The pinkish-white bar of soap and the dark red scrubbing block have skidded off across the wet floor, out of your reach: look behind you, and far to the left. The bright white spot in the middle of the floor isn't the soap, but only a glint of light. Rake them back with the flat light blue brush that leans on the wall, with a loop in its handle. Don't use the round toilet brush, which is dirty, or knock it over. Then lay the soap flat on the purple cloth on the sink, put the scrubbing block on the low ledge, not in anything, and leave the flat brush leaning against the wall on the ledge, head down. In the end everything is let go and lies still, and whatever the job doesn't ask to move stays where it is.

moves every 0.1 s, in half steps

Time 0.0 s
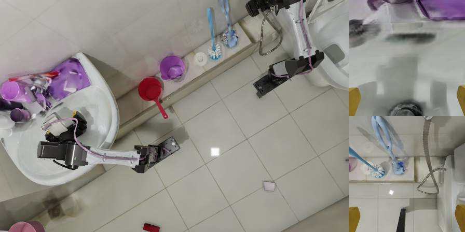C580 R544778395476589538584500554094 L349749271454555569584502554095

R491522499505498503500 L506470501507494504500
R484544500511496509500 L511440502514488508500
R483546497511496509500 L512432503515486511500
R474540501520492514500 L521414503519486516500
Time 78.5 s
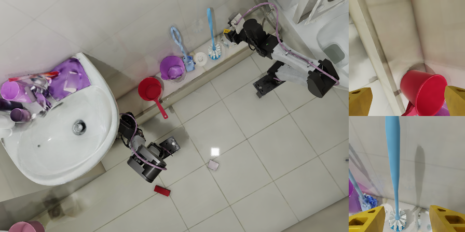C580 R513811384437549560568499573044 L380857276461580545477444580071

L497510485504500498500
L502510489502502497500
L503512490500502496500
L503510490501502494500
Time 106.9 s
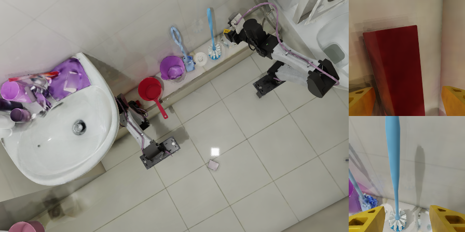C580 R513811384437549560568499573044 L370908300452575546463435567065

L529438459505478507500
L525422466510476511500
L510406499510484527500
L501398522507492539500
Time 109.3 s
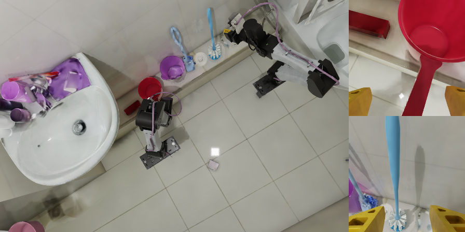C580 R513811384437549560568499573044 L413880298454580538562498579073

L543522458454538499500
L542528453454536499500
L540530447454536499500
L538532446456534500500
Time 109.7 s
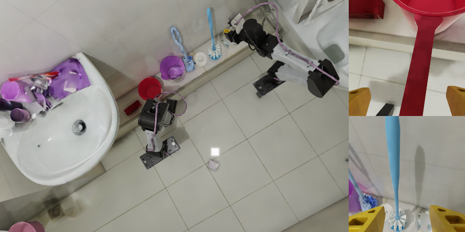C580 R513811384437549560568499573044 L419884292460587528575513565074

L526526455465526500500
L521522457468522502500
L518518464474520501500
L519516467474520501500
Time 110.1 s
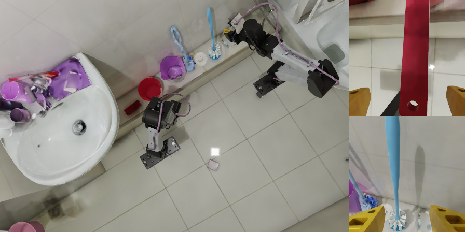C580 R513811384437549560568499573044 L423888286462591519581523553074

L514512471479516500500
L512510475481514501500
L510510476484512500500
L509508480486510501500
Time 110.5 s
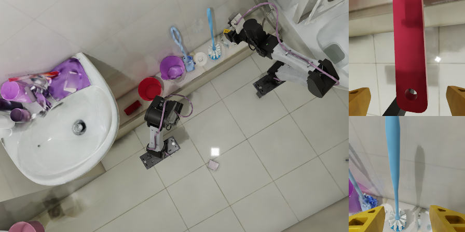C580 R513811384437549560568499573044 L424890283462592513584528546074

L504500493497504501500
L500490504506500501500
L499490506506500501500
L499490506
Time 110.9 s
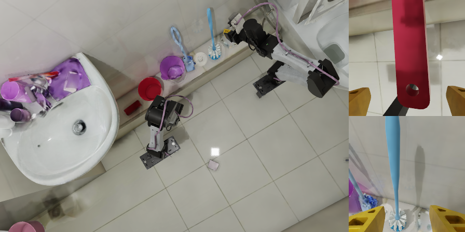C580 R513811384437549560568499573044 L424890282462592512585529545074

L500490512506500501500
L500490512506500501500
L500490512506500501500
L500490512506500501500
L500490512506500501500
L500490512506500501500
L499492509
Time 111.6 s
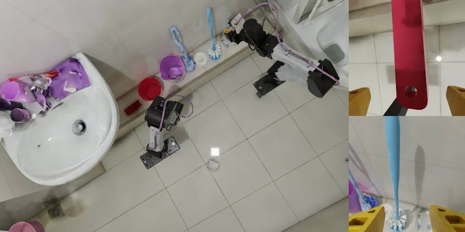C580 R513811384437549560568499573044 L425889282462592514585528545074

L500496504
hold
hold
L509512480487510502500
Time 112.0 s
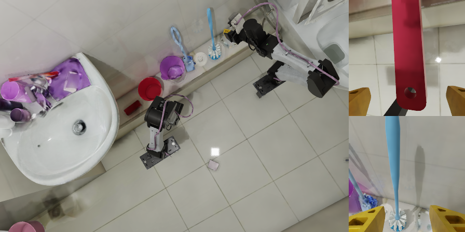C580 R513811384437549560568499573044 L425889283462591515585528545074

L519524460476522502500
L524536442465532505500
L525544426456536504500
L523546421453538505500
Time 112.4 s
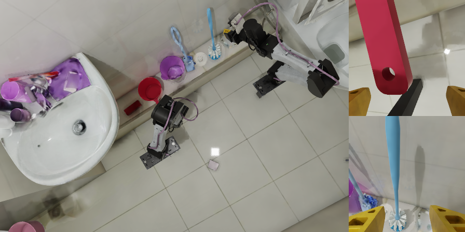C580 R513811384437549560568499573044 L429893278461592510589535528074

L524546424454540503500
L524546424455542502505
L523544425458542501505
L524542428460544497500
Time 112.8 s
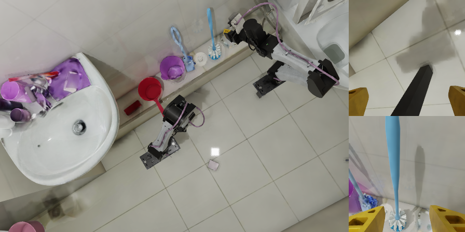C580 R513811384437549560568499573044 L434899270461592504592539501078

L526542432464546495500
L528544436466546491500
L533546443469546489500
L541546450471546486500
